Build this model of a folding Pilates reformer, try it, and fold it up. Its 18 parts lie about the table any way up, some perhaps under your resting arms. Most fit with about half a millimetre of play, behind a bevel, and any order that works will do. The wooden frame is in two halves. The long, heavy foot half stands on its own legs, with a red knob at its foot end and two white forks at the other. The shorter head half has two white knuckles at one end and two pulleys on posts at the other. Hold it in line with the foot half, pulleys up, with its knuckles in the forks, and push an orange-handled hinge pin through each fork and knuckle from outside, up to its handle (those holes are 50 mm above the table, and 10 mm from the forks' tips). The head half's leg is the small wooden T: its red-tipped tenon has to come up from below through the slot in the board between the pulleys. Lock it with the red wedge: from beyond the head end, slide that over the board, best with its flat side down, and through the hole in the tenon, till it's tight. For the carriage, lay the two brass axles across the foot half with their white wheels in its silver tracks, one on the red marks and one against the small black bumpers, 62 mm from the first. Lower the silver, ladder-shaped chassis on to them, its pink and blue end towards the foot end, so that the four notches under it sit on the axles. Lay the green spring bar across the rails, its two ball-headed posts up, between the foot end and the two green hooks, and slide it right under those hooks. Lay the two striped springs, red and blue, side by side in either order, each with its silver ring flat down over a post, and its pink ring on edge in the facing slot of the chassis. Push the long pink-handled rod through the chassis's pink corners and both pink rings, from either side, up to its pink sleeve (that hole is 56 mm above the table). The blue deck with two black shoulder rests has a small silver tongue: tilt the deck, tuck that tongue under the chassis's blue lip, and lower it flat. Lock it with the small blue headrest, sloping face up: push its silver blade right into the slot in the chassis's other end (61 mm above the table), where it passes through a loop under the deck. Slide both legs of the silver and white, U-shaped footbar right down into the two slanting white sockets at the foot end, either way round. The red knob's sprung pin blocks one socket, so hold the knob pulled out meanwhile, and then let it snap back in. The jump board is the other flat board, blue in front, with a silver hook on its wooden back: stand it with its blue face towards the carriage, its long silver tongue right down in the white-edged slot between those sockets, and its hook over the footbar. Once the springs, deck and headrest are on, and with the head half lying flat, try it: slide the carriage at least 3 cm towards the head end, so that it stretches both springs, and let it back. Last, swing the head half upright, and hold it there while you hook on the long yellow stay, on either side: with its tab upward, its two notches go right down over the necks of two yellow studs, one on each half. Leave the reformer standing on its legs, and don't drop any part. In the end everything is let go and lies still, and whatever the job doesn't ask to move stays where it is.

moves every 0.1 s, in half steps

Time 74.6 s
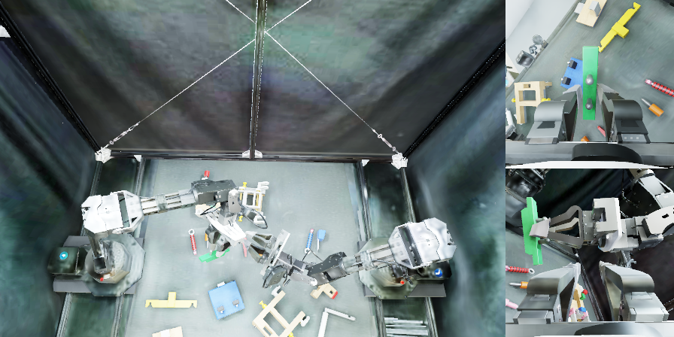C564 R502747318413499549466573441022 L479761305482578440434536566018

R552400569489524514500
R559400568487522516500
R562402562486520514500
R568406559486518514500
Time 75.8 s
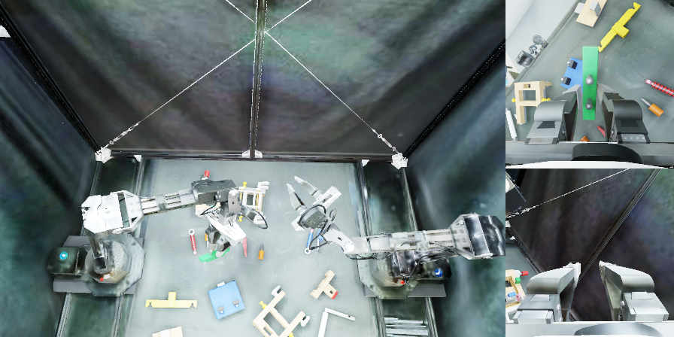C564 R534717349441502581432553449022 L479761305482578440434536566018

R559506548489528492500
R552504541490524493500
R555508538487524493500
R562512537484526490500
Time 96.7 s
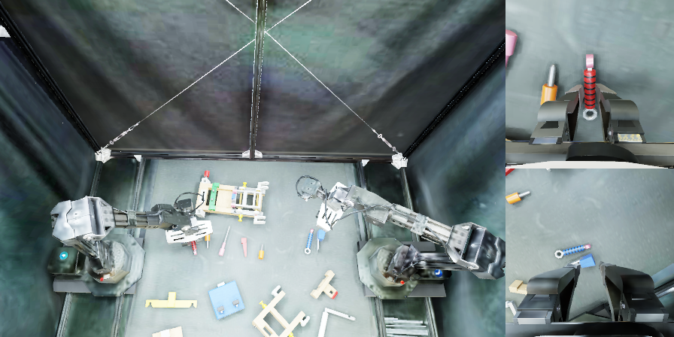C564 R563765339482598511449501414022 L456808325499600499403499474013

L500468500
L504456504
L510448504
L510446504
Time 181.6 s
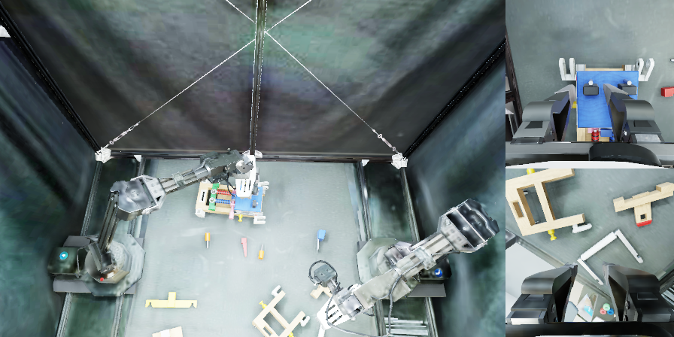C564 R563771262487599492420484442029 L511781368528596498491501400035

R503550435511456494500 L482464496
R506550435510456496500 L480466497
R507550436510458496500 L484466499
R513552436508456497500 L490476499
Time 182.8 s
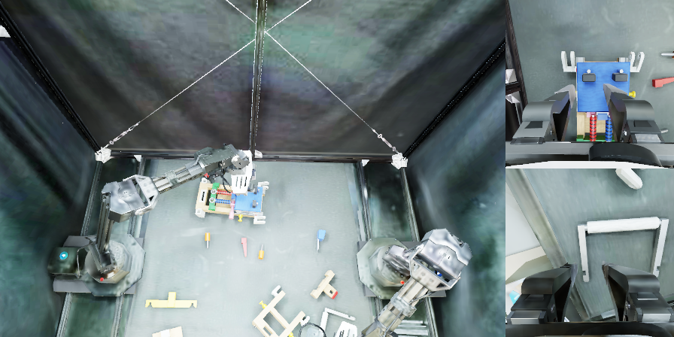C564 R571795240497600502467501406029 L508775368527596498491500400035

R506514480500488500500
R501512484499494501500
R500512489
R500514492
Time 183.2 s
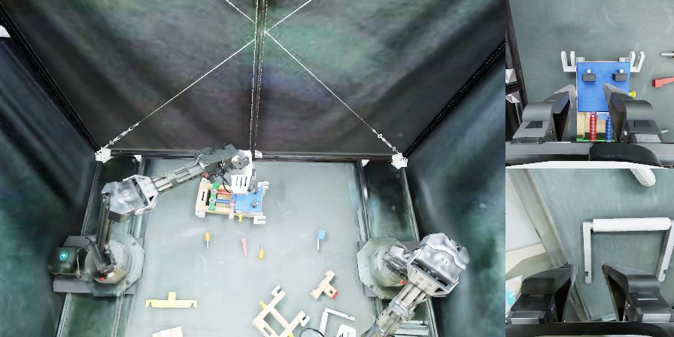C564 R571797239496600502469500405029 L508775368527596498491500400035

R501516496
R503516497500496500500
R506516500
R507510499
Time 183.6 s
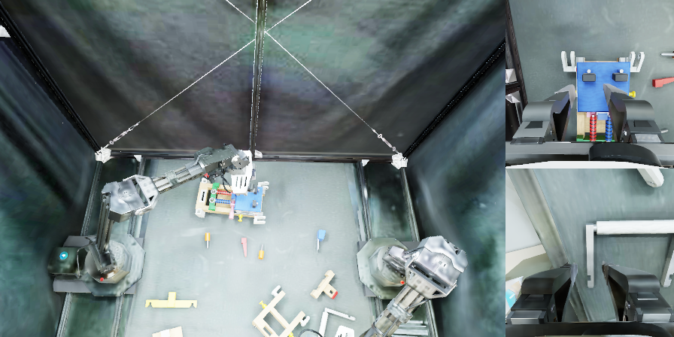C564 R571799238496600501469500405029 L508775368527596498491500400035

R506506500
R507504501
R507502501
R506502500
R506500500
R504500501
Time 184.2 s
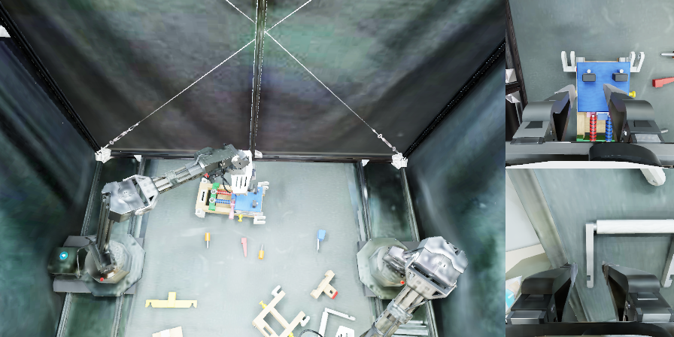C564 R572800238496600501470500405029 L508775368527596498491500400035

hold
hold
hold
hold
R497496497
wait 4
R499516499
R499534499
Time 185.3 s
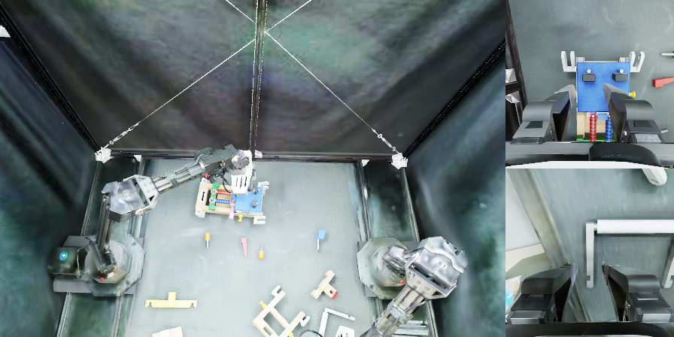C564 R571801238496600501471499404029 L508775368527596498491500400035

R499544501
R500544506
R500532506
R500524506
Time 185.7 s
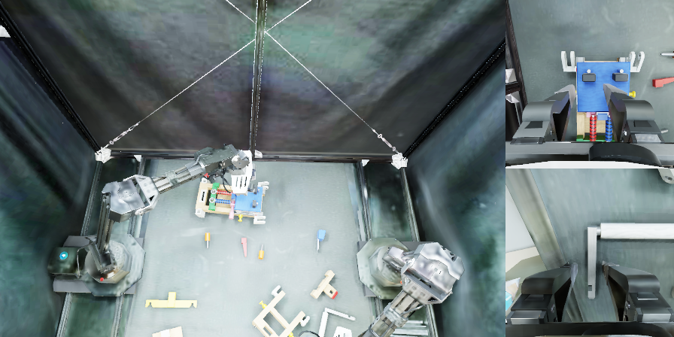C564 R571806238495600500471499404029 L508775368527596498491500400035

R501516507
R503512506
R501510507
R501508507
R501508507
R501508507
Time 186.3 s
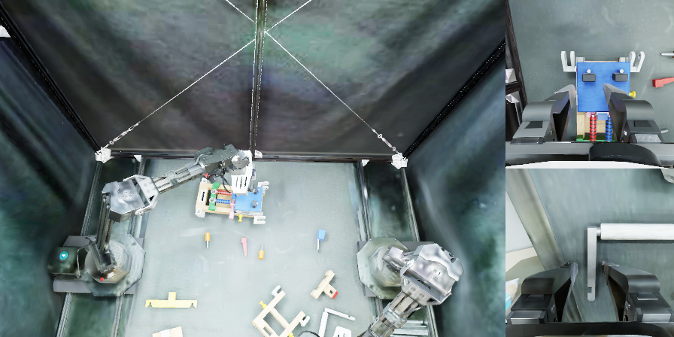C564 R571807238496600501471500404029 L508775368527596498491500400035

R501506504501502499472
R500504503501502499472
R500502503501502499485
R499500501500502500492
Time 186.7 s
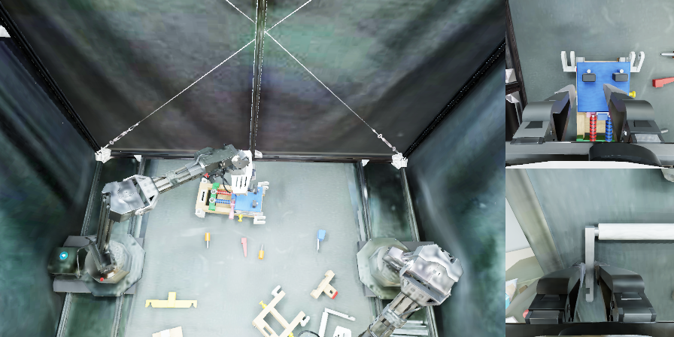C564 R572808238496600501471500404010 L508775368527596498491500400035

R499500501500502500492
R500502503501502499492
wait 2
R499494501
R499484501
R499470499
R494454494
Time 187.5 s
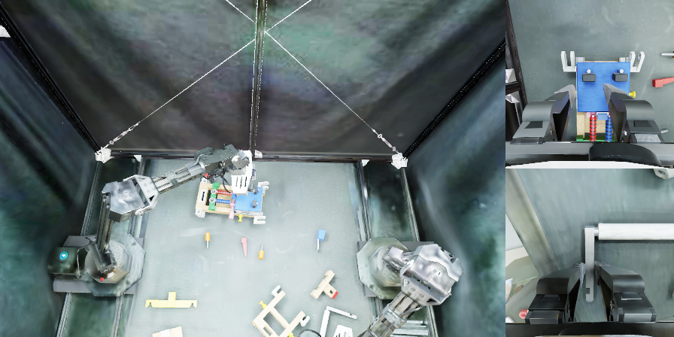C564 R573806240498600504471503404010 L508775368527596498491500400035

R490442490496500504492
R490438490494500506492
R490454490494500506492
R492470489493500504492
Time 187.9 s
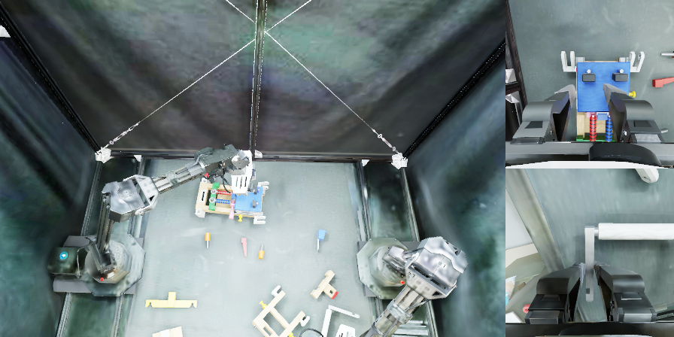C564 R573800240498600504470503405010 L508775368527596498491500400035

R492480489494500503492
R492482489
R492482489496498504492
R492484489496498504492
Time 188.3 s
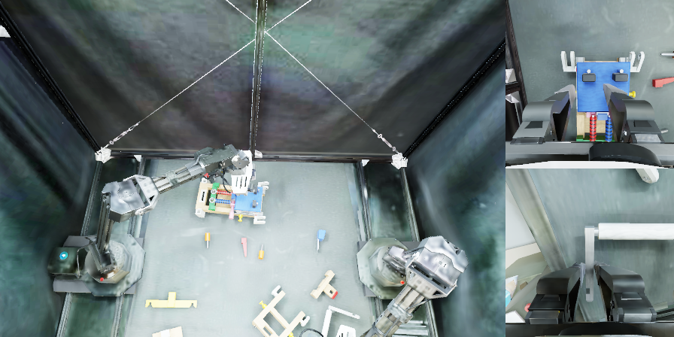C564 R572799239498600503470502405010 L508775368527596498491500400035

R492488492
R496492496
R499496499
hold
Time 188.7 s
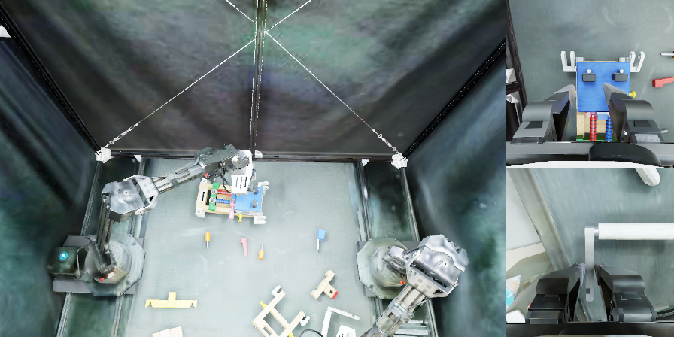C564 R572798239496600502470501405010 L508775368527596498491500400035

hold
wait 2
R476496518504500507492 L497506475486498497500
R450492535510500516492 L492512449473498499500
R455494534510500513492 L490512453476500499500
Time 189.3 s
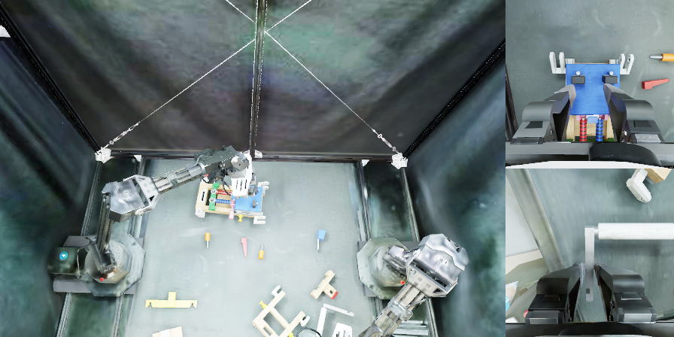C564 R567797242491600505472502404010 L508777363528596490492492401035

R452494540510502513492 L489506455476500499500
R448490547513502516492 L489502449476500499500
R438488554516502518492 L487500445473498499500
R436486558516502518492 L489496443472498497500
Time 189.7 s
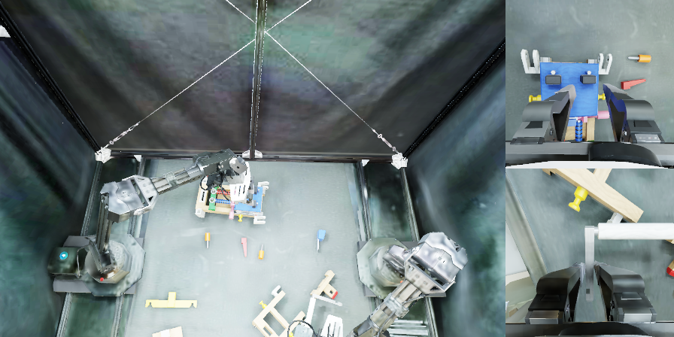C564 R558795249482598513472507404010 L507778355529593476493477403035

R435484559516502518492 L489496443469498497500
R436482558514502520492 L489496443469500497500
R439478558516502521492 L489492446470498499500
R441476559517502520492 L490488448470498496500
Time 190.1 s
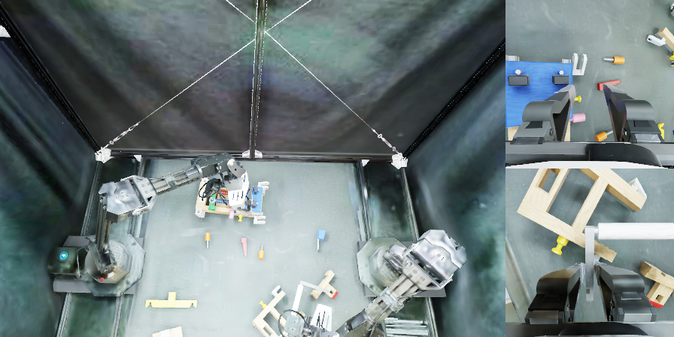C564 R547792259471593521471513405010 L506778346530587461494461408035

R443478562518502518492 L490488448470498496500
R442478564518502518492 L490486448470496496500
R441476565518500518492 L492482449470496496500
R442476561518500518492 L492482449470496496500
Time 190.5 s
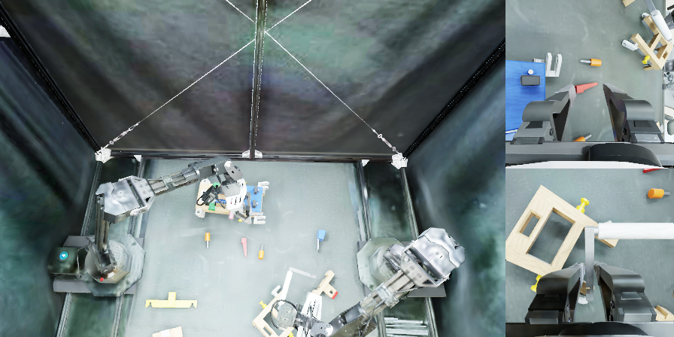C564 R537788270461587531470520407010 L506776337533578447494446416035

R443478562518500518492 L492480452470498496500
R441480565520498517492 L492478455469496497500
R442484566520500517492 L493478456469496497500
R442486566521498516492 L493474459469494494500
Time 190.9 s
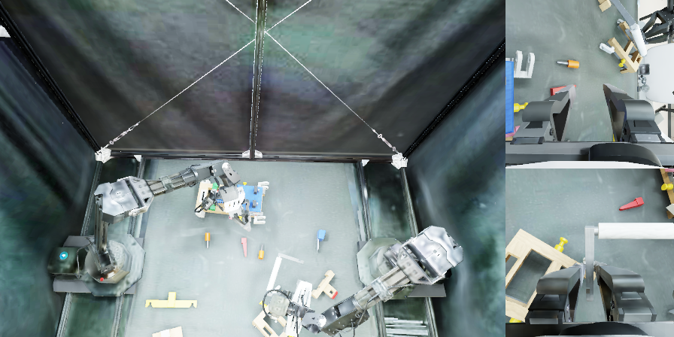C564 R526783282450577541469528409010 L505773328536566434495431428035

R445490566523496514492 L494472460469494494500
R446492562524496513492 L494472463469494494500
R466498542516498507492 L494482475480496497500
R470498538514498506492 L494480477482496496500
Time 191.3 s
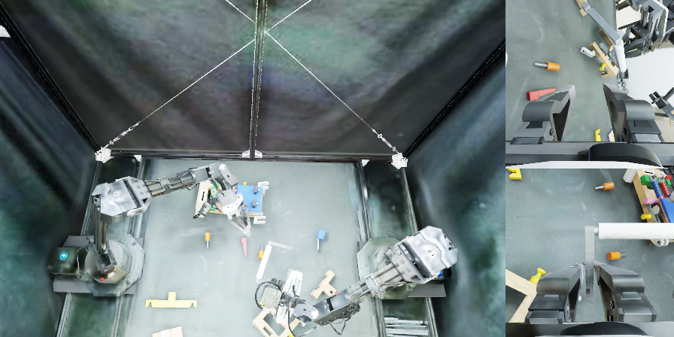C564 R519781289445569546470535411010 L505769324539557428494423436035

R470496535513498507492 L496478479479496496500
R470496538513498507492 L494478477479496496500
R475498537511498506492 L494480480480496497500
R479502530510500504492 L496484484483496497500
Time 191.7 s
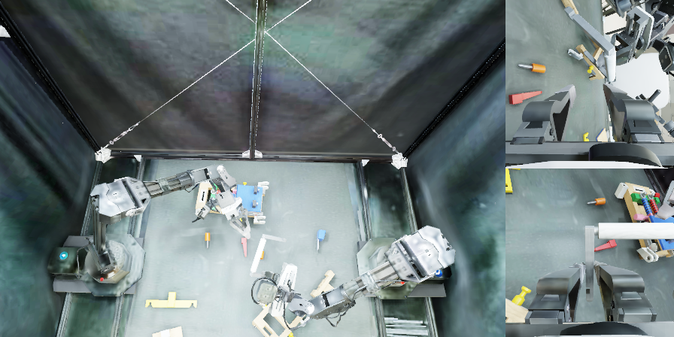C564 R515779295441564549470540413010 L505766321542549423494417444035

R484502524508500503492 L496482484483496497500
R486502520508500503492 L496482487484496496500
R487502518506500503492 L496482487484496496500
R489504517506500503492 L496482487484496496500
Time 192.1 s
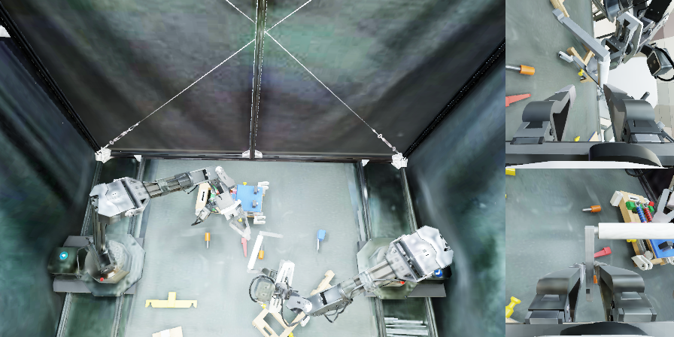C564 R512778297439560551470543414010 L505764319544542421493413450035

R489504520 L494482489483494497500
R490506518506500500492 L496482487484496499500
R494506514 L496486493490496499500
R496506507 L497492497493498499500
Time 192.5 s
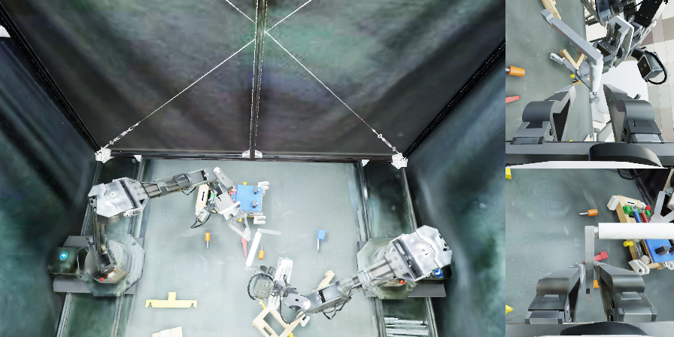C564 R511777299438559552470544415010 L505762317546537419493411455035

R499508504 L497496497
R497508503 L496498499
R499508504 L496498499
R500508503
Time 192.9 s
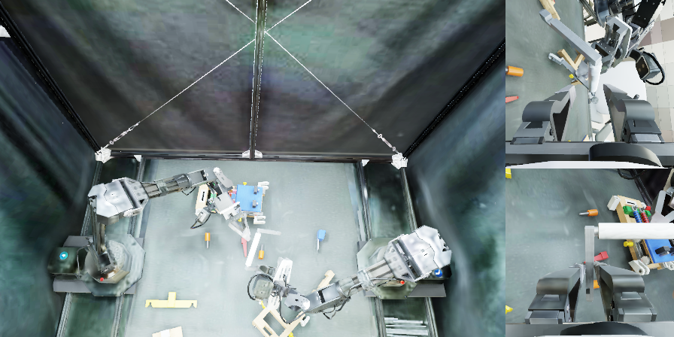C564 R511778299438559552471544415010 L505762317547536419493410456035

R500506506
R500504503
R501504504
hold
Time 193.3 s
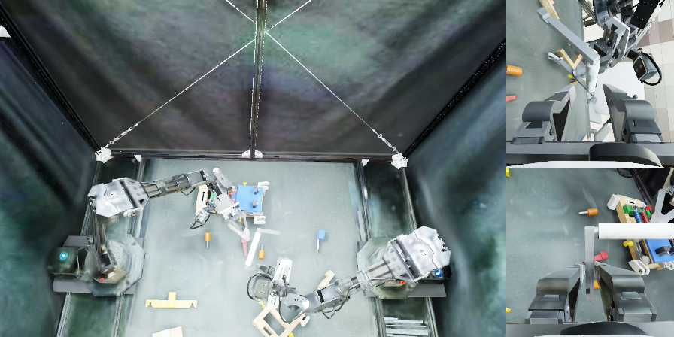C564 R511778300438559553471545416010 L504762317547535419493410457035

hold
hold
hold
L506504492
L511508480
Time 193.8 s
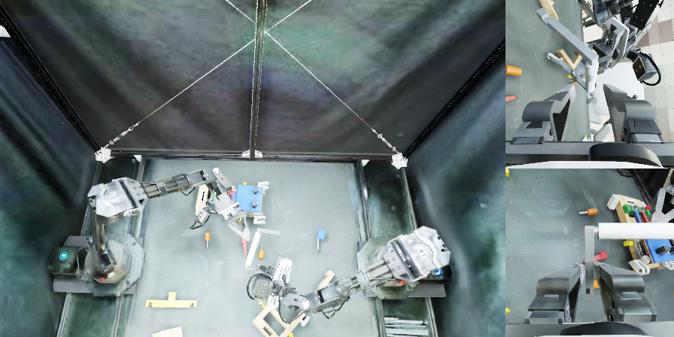C564 R511778300438559553470545416010 L505762317547535419493410457035

L514512472
L516512467
L513512470
L510514476
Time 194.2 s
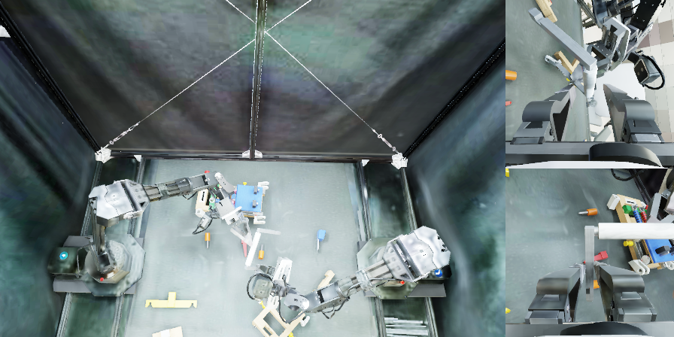C564 R511778300438559553470545416010 L507762313548535419492410457035

L511514477
L510516479
L510516479
L507516482
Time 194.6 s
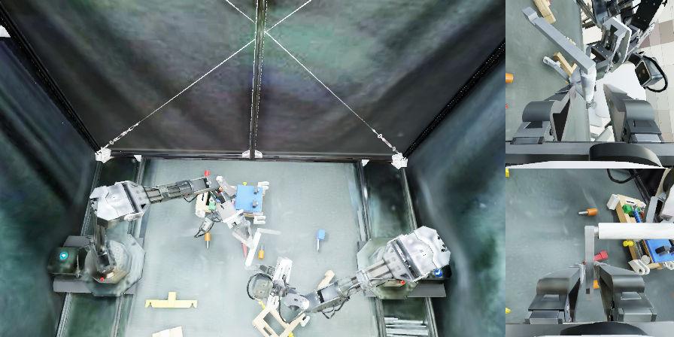C564 R511778300438559553470545416010 L508763311548535419492410457035

L507516484
L504514487
L504512490
L501512493
L503512492
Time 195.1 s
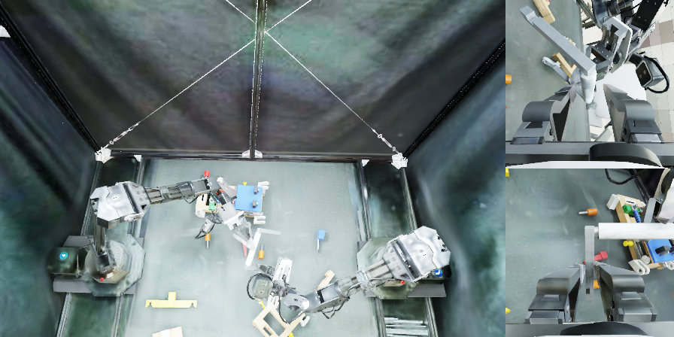C564 R511778300438559553470545416010 L509763310548535419492410457035

L503512492
L501508493
L501504496500502500472
L500502500500502500472
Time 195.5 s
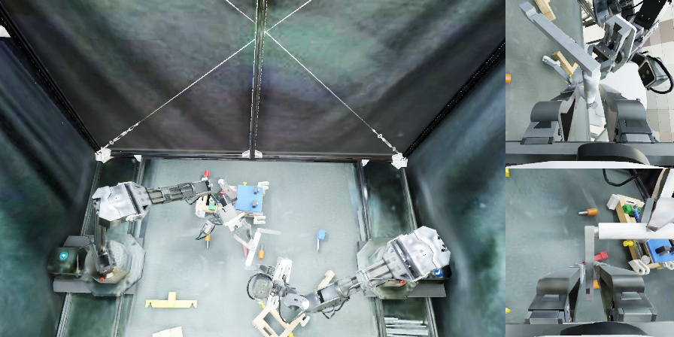C564 R511778300438559553470545416010 L509765309547535419493410457020

L500500500500502500484
L500500500501502499491
L500500500501500499491
L500500500501500499491
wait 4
R500498500501500501516
R499498499501500501516
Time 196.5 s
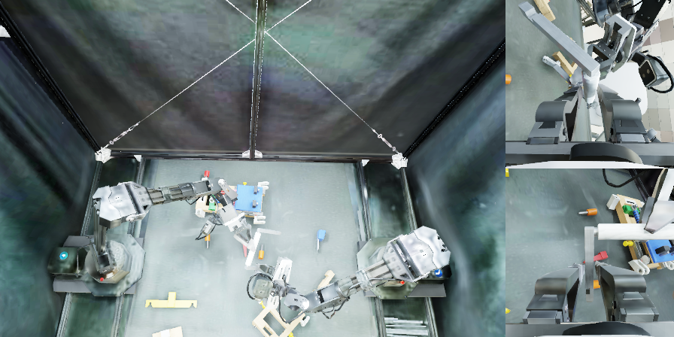C564 R511778300438558553470545416017 L509765309547535419492410457016

R500502500500500500512
hold
hold
hold
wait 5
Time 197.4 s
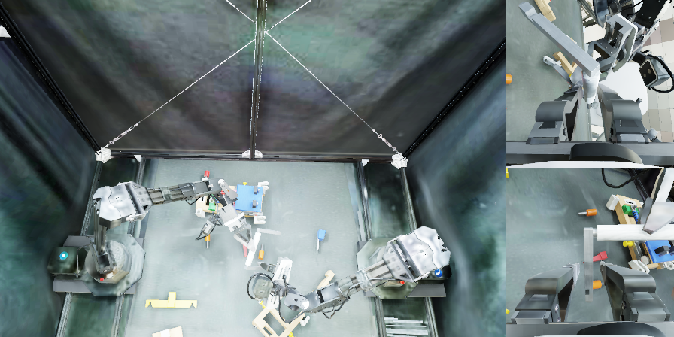C564 R511778300438558553470545416024 L509765309547535419492410457016

R508492492
R517486486
R525462475496500501500
R530444467494500503500
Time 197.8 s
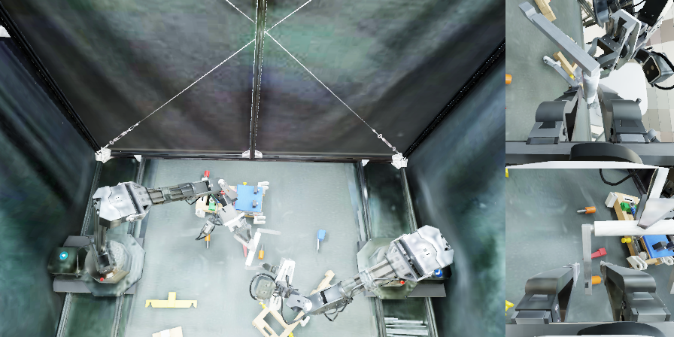C564 R513776298439559553468543416024 L509765309547535419492410457016

R513426479489500508500
R494418497484500513500
R480410508480502517500
R473404521479504518500
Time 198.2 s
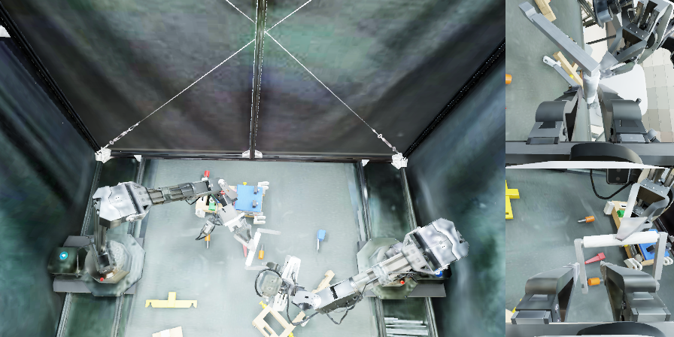C564 R514764297436560548466534412024 L509765309547535419492410457016

R472406525480504520500
R470404527482502521500
R479430516487500516500
R480414523486500520516 L487472513501500499490
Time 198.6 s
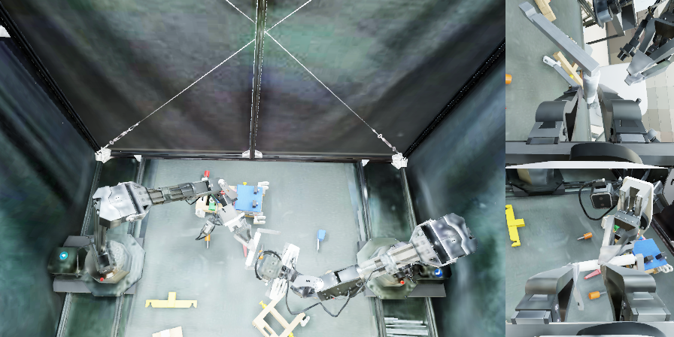C564 R510752301432559543461521410027 L509765309547535419492410457016

R479390530483500525516 L475446528503500494490
R479364541482500533510 L458416542504500490490
R483358545484500535500 L446404557506498492490
R490372538489500531500 L442422561504496496490
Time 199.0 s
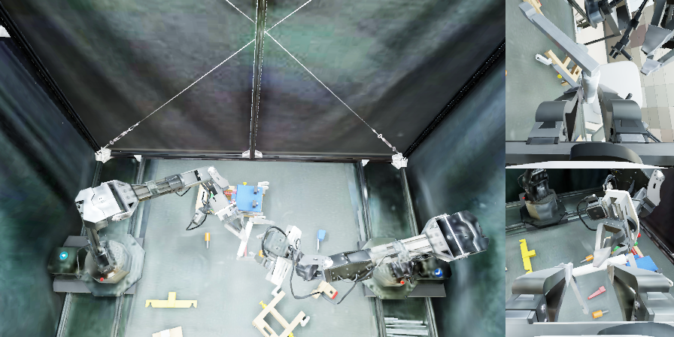C564 R507730309422550538458504409040 L500750316548534419489411456016

R496388533491500528500 L446442562504496501490
R500398528493498524500 L449460562503496506490
R500426517496498518500 L466474542
R503426520499498518500 L465488549499494507490
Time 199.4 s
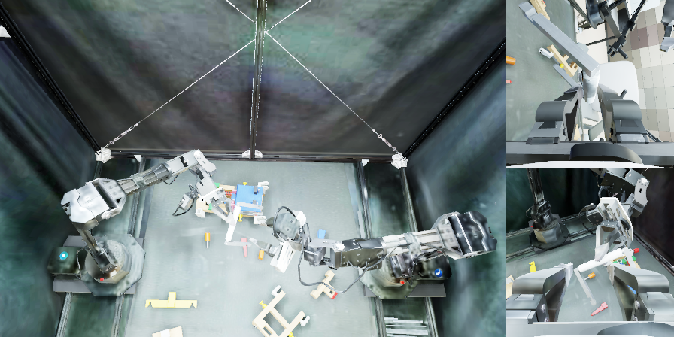C564 R507719313418544537458497409040 L493745324549535420493410456016

R504420518497498520500 L459498558497492511490
R508406525497498523500 L450502572496490516490
R506426520499500518500 L465502555499492513490
R508426520500500517500 L462502549499492513490
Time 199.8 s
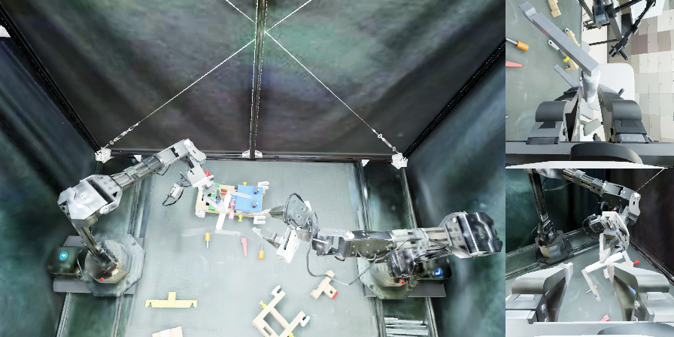C564 R509708316414537536458491410040 L486745333549537421503409459016

R511420520500498520500 L456506552496492516490
R517406525501498524500 L445508566493490518490
R513426518501500518500 L459506552496492513490
R516428516501500518500 L456510549494492514490
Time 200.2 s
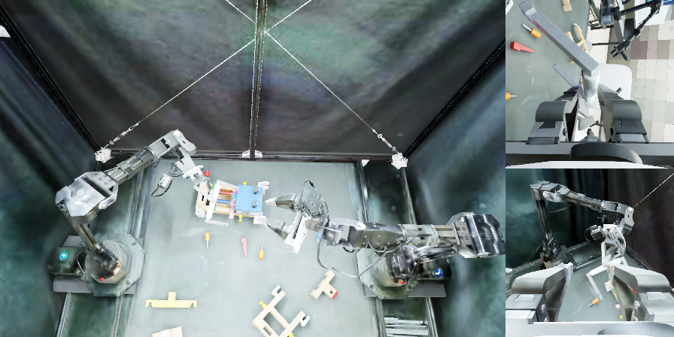C564 R511697320411528536459486410040 L477746341550538422513408463016

R517422517503498520500 L450512549493492518490
R525408523503498523500 L439514558490490521490
R518428518503500517500 L455512548493490516490
R521428516503500517500 L462522547492490514490
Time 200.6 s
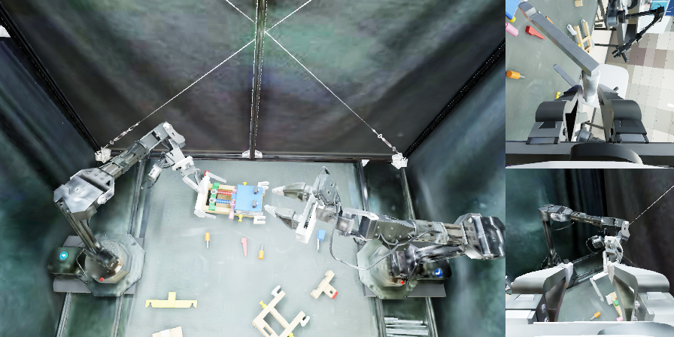C564 R515686323409520536461482410040 L469747348550539423524408469016

R523424514504500518500 L465534547489490517490
R533412518504500524500 L458542557486486520490
R524432516504500518500 L467530541490490516490
R525434514506500517500 L473540541489490514490
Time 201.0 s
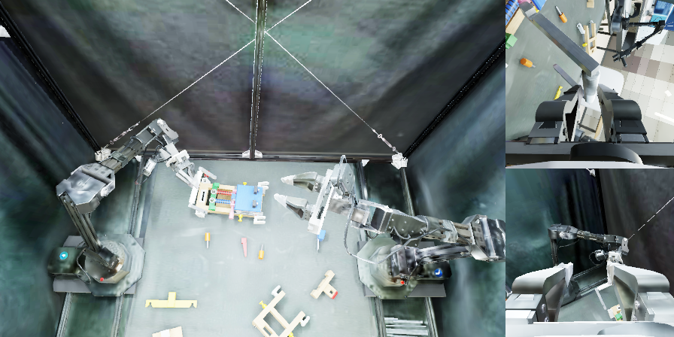C564 R520676326407510537462479410040 L463752355551538423534409478016

R531428514506500517500 L476552541487490516490
R540416514507500521500 L472564548483486520490
R528434511506500517500 L477546540489488514490
R528438509506502517500 L480542534492490511490
